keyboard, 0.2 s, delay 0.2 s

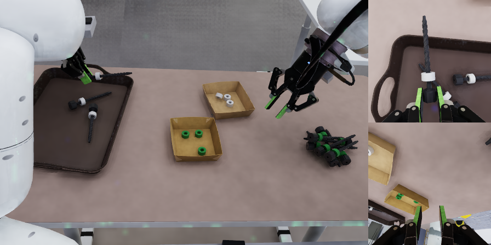R 282 588 711, -47 85 -22, 67 18 -72, 34. L -238 626 858, 46 89 3, 7 -1 -100, 26. Camera 709, 5 67 74, 100 -8 0

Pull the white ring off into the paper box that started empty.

R> a28 r3 w6 i1 q1 j1 x1 L> d27 r2 s11 k2 q4 l3 x26
